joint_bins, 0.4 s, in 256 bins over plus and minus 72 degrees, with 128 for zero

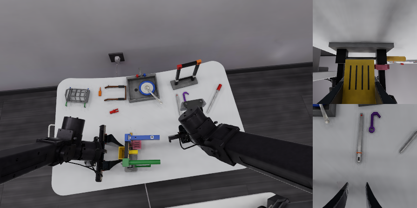R joints 35 95 40 -8 13 27, 294 -143 75, 43 6 -90, 8 -100 -3, 27. L joints -17 108 40 -7 48 -106, 241 92 65, -9 -76 -64, 99 -11 0, 40. Camera 135 -7 743, 37 -5 -93, -13 -99 0

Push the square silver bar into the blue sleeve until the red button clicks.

129 142 132 139 131 130 75 128 128 128 128 128 128 0
